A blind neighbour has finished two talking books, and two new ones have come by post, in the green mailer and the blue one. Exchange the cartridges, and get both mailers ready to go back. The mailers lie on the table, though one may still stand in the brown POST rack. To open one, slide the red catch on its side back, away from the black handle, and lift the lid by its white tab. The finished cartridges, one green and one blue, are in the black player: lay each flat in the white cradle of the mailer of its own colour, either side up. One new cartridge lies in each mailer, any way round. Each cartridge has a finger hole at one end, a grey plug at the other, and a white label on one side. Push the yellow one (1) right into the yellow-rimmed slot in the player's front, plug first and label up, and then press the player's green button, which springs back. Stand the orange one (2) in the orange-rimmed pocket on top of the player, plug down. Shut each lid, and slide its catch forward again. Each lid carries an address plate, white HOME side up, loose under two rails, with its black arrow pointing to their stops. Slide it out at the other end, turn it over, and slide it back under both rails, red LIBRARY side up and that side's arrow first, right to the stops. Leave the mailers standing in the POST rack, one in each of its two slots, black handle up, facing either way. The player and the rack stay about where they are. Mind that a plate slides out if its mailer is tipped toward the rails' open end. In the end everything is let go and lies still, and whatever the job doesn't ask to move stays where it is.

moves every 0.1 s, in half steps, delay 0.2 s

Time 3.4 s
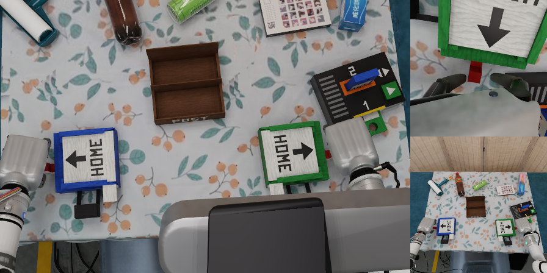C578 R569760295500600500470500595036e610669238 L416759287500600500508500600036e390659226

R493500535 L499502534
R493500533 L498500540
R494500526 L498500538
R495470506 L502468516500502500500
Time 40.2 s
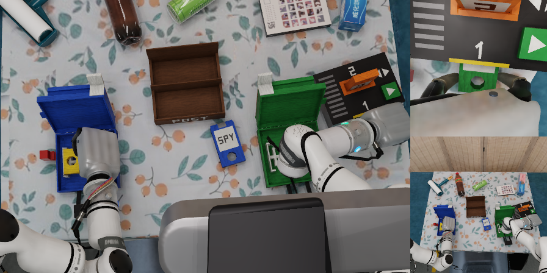C578 R592767310490598515591503541054e573690254 L442765292469595498503503600054e423679250

R502500500500500500460 L500502498498500498460
R505500494 L500502498
R505500488
R505498488
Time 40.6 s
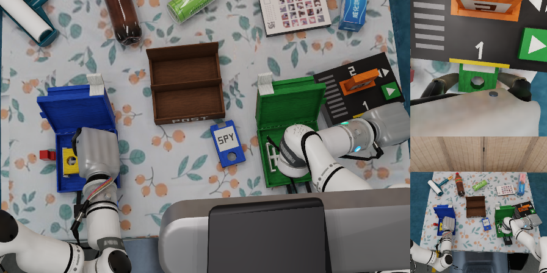C578 R592767310489598515591504541054e573690254 L442765292469595499503502600054e422679250

R505498488
R507500487
R507500487
R505498492
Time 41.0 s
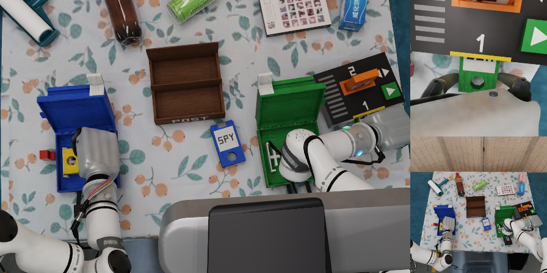C578 R592767308489598515591504541054e575690253 L442765292469595498503503600054e422679250

hold
hold
hold
R508500483 L500480500
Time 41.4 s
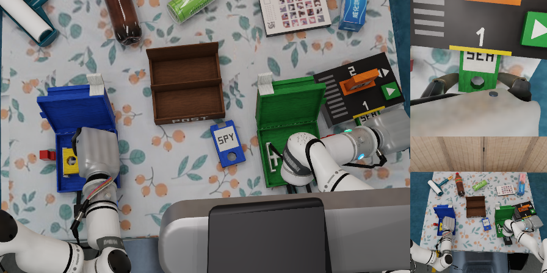C578 R593767306489598515591504541054e577691252 L442765292469595498503503600054e422678250

R513500465 L500458500
R518498456 L502456504
R516498455 L503466506504498496490
R516498461 L520470504502496482490
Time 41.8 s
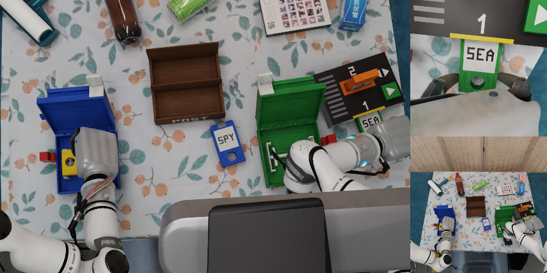C578 R594767302489598515591504541054e580691250 L442761291470595497503504600054e421675251

R513500465 L534466503501496468490
R511480469 L540466502500496462490
R509462469 L540466502500496462490
R502462480500490498490 L542466504502496462490
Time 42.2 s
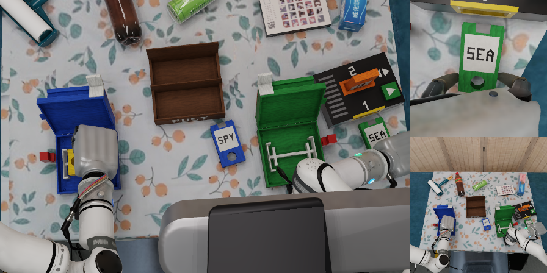C578 R597766294489598515591504541054e586691246 L447755291485599496501504600054e416671250

R491470487498482498490 L542468504502496462490
R481474492496472500490 L540468502500496462490
R476474496494466499490 L540466502499496464490
R474474496494464497490 L540466502501496464490
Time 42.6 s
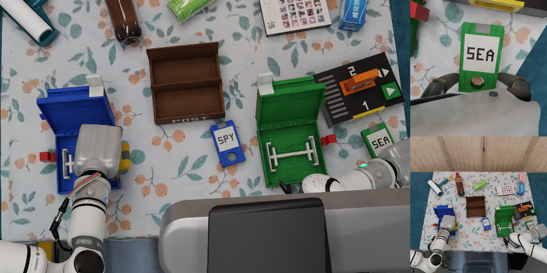C578 R596759290489599513587503549054e592688244 L456749290514599495499505600054e408666246

R472476497496464498490 L542468502502498462490
R470480497496464500490 L540470502500498462490
R468480499494464499490 L540468504499496464490
R464484501494464499490e515466509 L540468502501496464490
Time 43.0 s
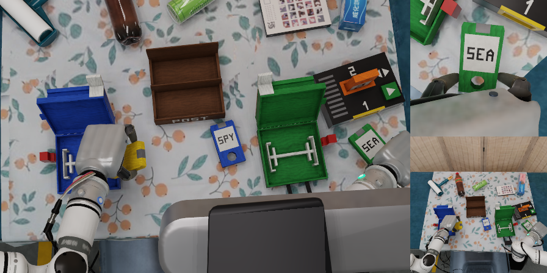C578 R590753290488599506569505572054e598682244 L466743290545589494498508600054e401664240

R462488502496464502490 L540468502502496462490
R457492506496464502490 L540470500500496462490
R457494506496464502490 L540470502499496464490
R451498507498464504490 L540470502501496464490
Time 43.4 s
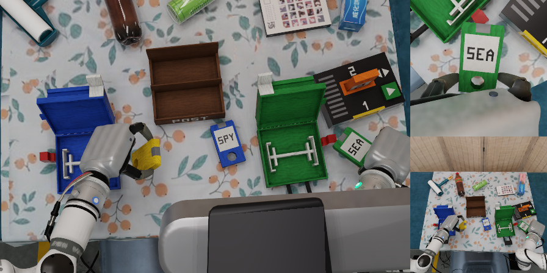C578 R584751290487599500552507585054e601676245 L474737289565576495497509600054e397666234

R449502509498464504490 L540470502501496464490
R447504509496462504490 L542470500499496464490
R449504511496462504490 L542470500500496462490
R449504511496464504490 L540470500502496462490
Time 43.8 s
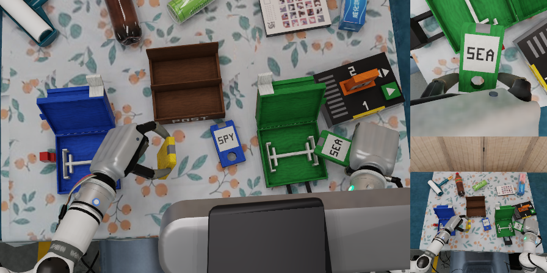C578 R574751291486599494528510595054e603671246 L483732289583555497496511599054e395673228

R449504509496464504490 L538474502501496466490
R469502507498478502490 L522484502502498480490
R477502506500482500490 L506494503
R471502507498478502490 L498496504
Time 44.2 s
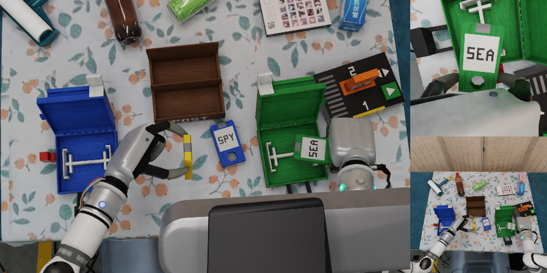C578 R564751293485598487504513599054e604665247 L491726288595532498497513599054e395681221

R469502507498478502490 L500496504
R481500506500486500490 L500496504
R486502503498488500490 L500498504
R485502505498488502490 L500498502
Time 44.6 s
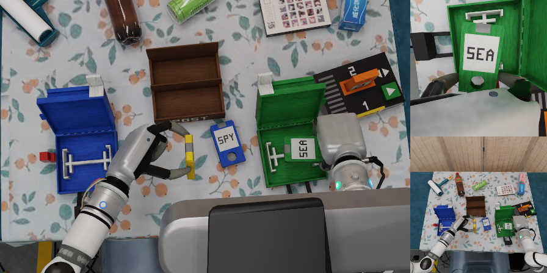C578 R559752294486598485491514599054e604662248 L491726289595531499497513599054e396682220

R485502505500490502490
R485502505500490500490
R484502502500490500490
R484500504500490500490
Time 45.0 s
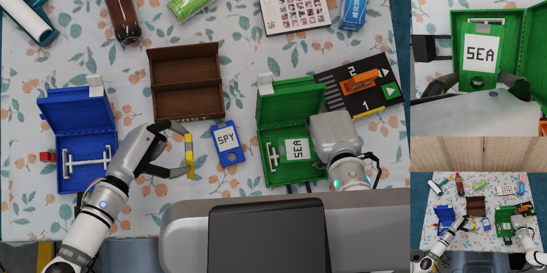C578 R556752295486598483483515597054e604660248 L491726289595531499497512599054e396682220

R490502503498492500490
R496500504
hold
hold
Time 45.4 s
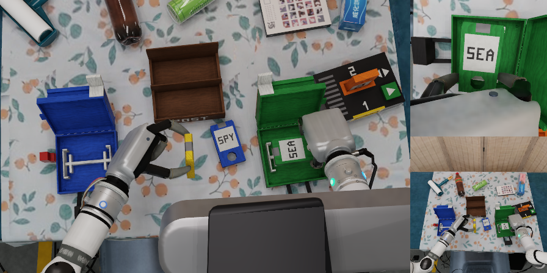C578 R554752295487597481478516596054e604659249 L491726289595531499497512599054e396682220

hold
R498516498 L528498505499500490490
R499530494500500502490 L556496507498498480490
R497538488500498504490 L570496507498498478490
R497540488 L570496507498498478490
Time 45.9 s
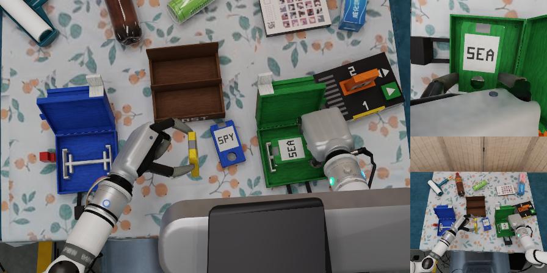C578 R554754295487597481477515596054e604661249 L495725290596526500497513599054e398685221

R499530492 L540498506499498486490
R498520496 L512502501
R504516504
R507518507
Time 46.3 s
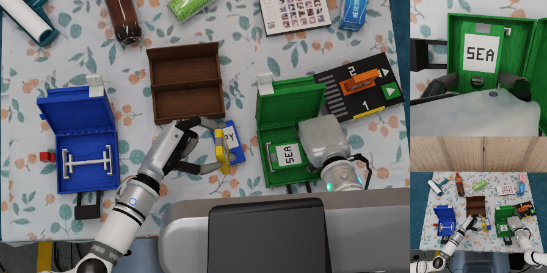C578 R553761294486597481476515596054e604666247 L505724291599514501497514599054e406694222

R505514509
R499512506
R496506502500500502533
R498502502500500502533
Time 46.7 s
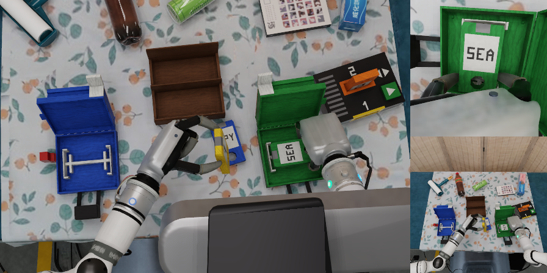C578 R554764295486597481476515596054e604668247 L505725291599514501497514599054e406694222

R500502500500500500522
R500502500500500500506
hold
hold
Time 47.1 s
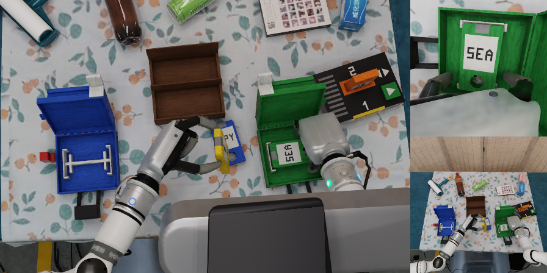C578 R554764296486597481476515596075e604667247 L505725291599514501497514599054e406694221

hold
R504472504
R509444511
R503448512500500504500
R495470506499502508500
R480480496494506520505
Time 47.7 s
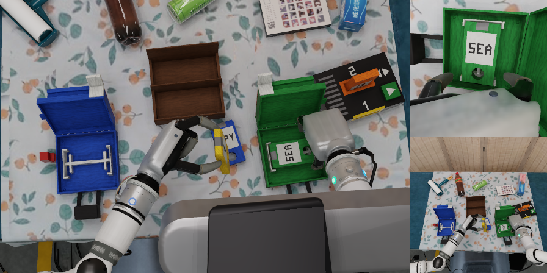C578 R555758297485597481477515596075e605663247 L505725291599514501497514599054e406694221

R471480491493508531505
R467480491493508533500
R469482489491510533500
R467482491493510535500
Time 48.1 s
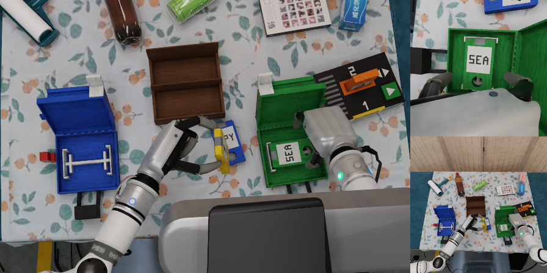C578 R550753296464591478479515597077e609660243 L505725291599514501497514599054e406694221

R467484491493508533500
R469484491493508533500
R467482491493510535500
R469484491493510533500
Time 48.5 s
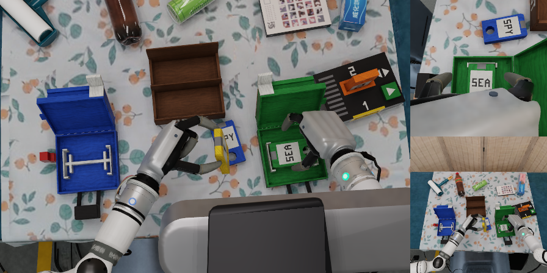C578 R542748294440577477482515597077e612663236 L505725291599514501497514599054e406694221

R467484491493510533500e509528469
R467484491493510535500
R469486491493508533500
R469486491493508533500
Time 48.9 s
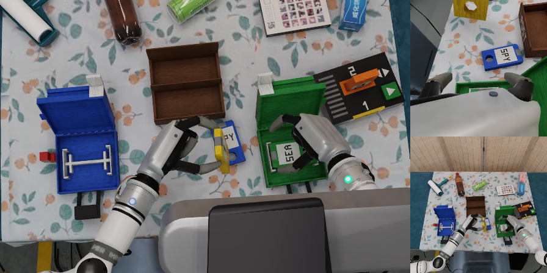C578 R536745293423560479486517598077e614668230 L505725291599514501497514599054e406694221

R467484491493510533500
R467484491493510535500
R467484493493510535500
R480494494496506518500
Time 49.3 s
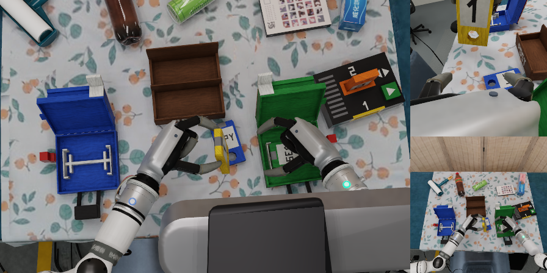C578 R529742291409537482488519597077e614677221 L505725291599514501497514599054e406694221

R482492494496504516500
R480488496496506522500
R478492494496506520500
R488496497497504512500
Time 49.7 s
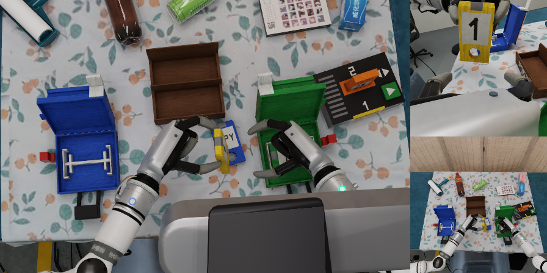C578 R525739290403519486490521597077e612685213 L505725291599514501497514599054e406694221

R490496497497502510500
R490494499497504512500
R486494497497504514500
R488494497499504514500
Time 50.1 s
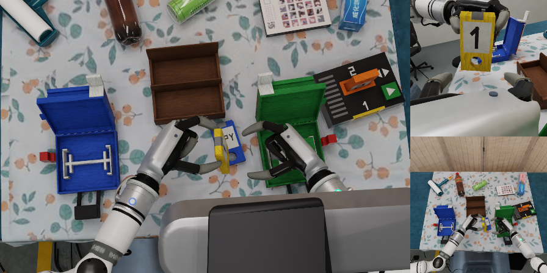C578 R522738289401509488491522597077e608690207 L505725291599514501497514599054e406694221

R488494497499504512500
R492498497499502506500e489510489
R496498500
hold
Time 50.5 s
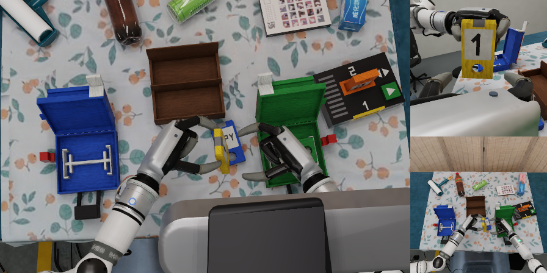C578 R519737289400500491491523597077e604696201 L505725291599514501497514599054e406694221

hold
hold
hold
R484502496
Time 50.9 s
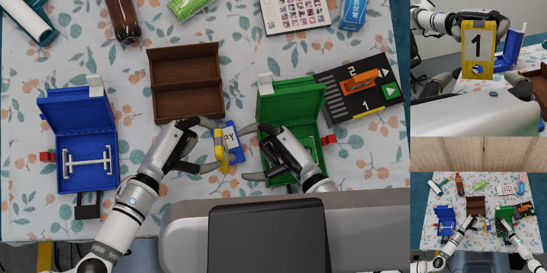C578 R519737289400500491491523597077e604695202 L505725291599514501497514599054e406694221

R468502495
R460498494
R460498496
R476498498500502502460
R490496499500502502460
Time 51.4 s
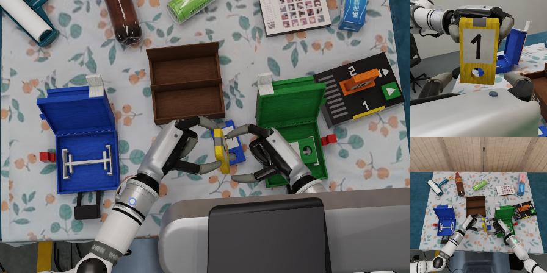C578 R514737288400501491491523597077e604696206 L505725291599514501497514599054e406694221

R500498502500500500460
R500498502500500502460
R500498500500500502460
R500498500500500500460
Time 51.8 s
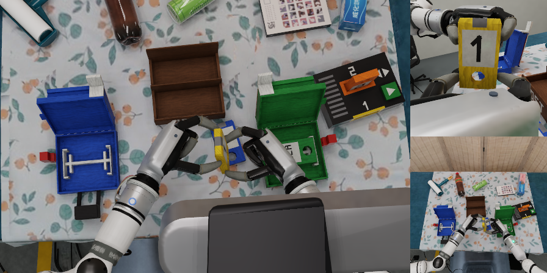C578 R512737288400500491492523597054e603696208 L505725291599514501497514599054e406694221

L500500500500500500535
L500500500500500500535
L500500500500500500524
L500500500500500500506
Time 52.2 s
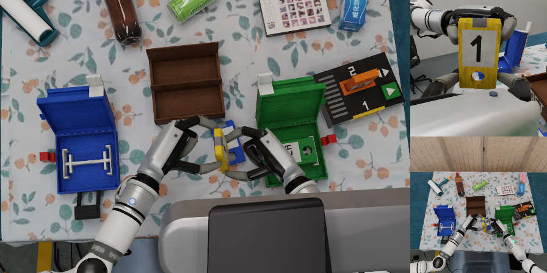C578 R512737288400500491492523597054e603696208 L505725291599514501497514599065e406694221

hold
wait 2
L470496499
L440492498
L434494502
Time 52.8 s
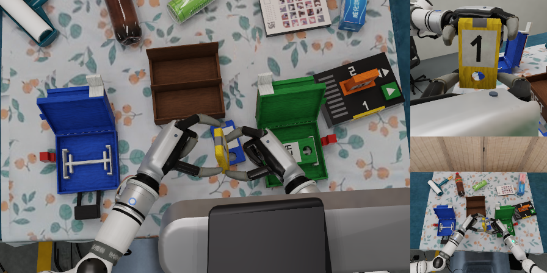C578 R512737288400500491492523597054e604696208 L504724290599513500498515599078e404693220

R528508503497506494490 L470502503507506511500
R558516505491512485490 L500512504510512517500
R572520507488516481490 L510516505512512517500
R542512502491510489490 L504510504507508511500
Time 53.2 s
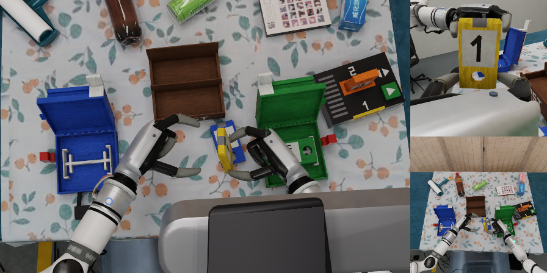C578 R515738288400503494495524597054e605694208 L496725291598518499499512599078e399688218

R542512502493508491490 L504510502507508513500
R558516502489510485490 L506516503510510517500
R574520505488516481490 L508518505512512517500
R542512502493510489490 L506512503507508511500
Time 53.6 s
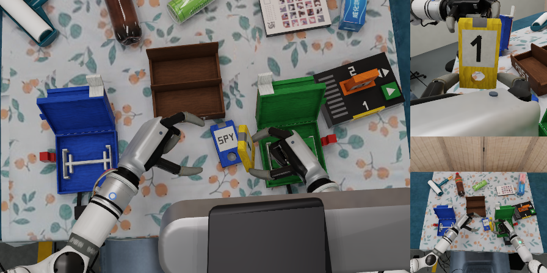C578 R526741289401513501505531595054e611687211 L497727292596528494505505600078e399687221

R542514502493508489490 L506512503507508513500
R556516501489510485490 L506516505510512517500
R574520505488516481490 L506518505512514519500
R572520505486516477490 L508522505514514521500
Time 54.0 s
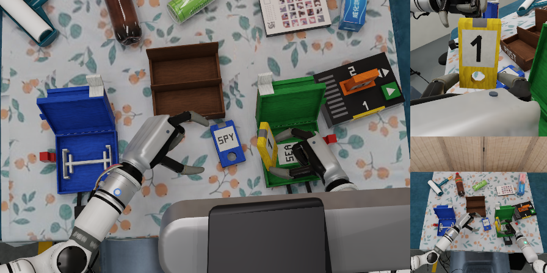C578 R537744290403523507516536592054e614680214 L499730292592538489512500599078e400685225

R570520505486518475490 L512524505516516524500
R546512502492512483490 L508518503510512517500
R542510500490514481490e496478540 L508518503512514519500
R552514501485518472490e489480555 L510524505516518526500
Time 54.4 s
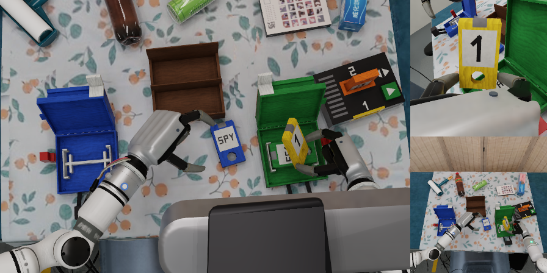C578 R552748291410540516533540586054e616672222 L501734293583553485523492597078e402683230

R556512503485518468490 L511526507517518528500
R550510503487520471490 L511528507517518528500
R546510504487520471490 L511528507517518528500
R544510502485520470490 L511526507517520528500
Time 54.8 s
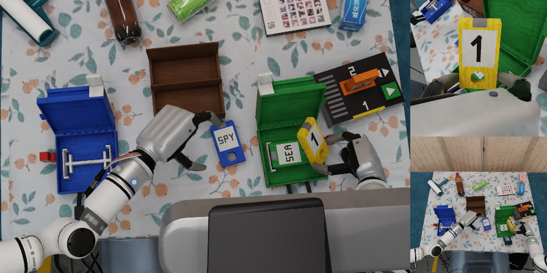C578 R561750291421558521549540577054e614670230 L502739294571568483535487593078e405680236

R546510504485520470490 L514526505517520528500
R548510505485520468490 L511528507519518528500
R546512502487520469490 L511526507517518528500
R546512502487520471490 L513526507515518528500
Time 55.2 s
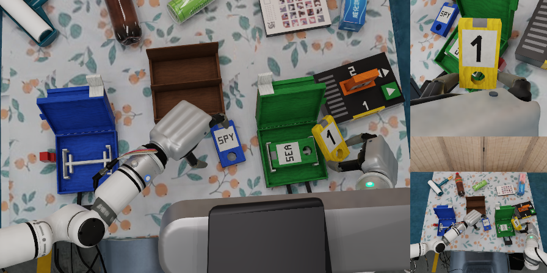C578 R571752291439576523567535565054e606672241 L505745296553583484551484584078e410677243

R546512500485520470490 L513526507517518528500
R548510503485520468490 L511528507517518528500
R546510502485520468490 L514526505516518526500
R546510502487520469490 L514526505518518526500
